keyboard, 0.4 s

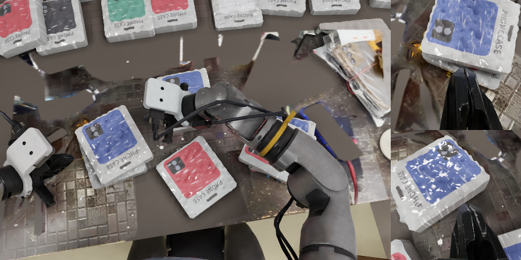R -90 596 213, -78 62 5, 8 1 100, 0. L -232 590 132, 50 72 48, 70 -1 -72, 0. Camera 674, 0 95 30, 100 0 0

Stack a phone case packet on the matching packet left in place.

R> f6 L> f4 w1
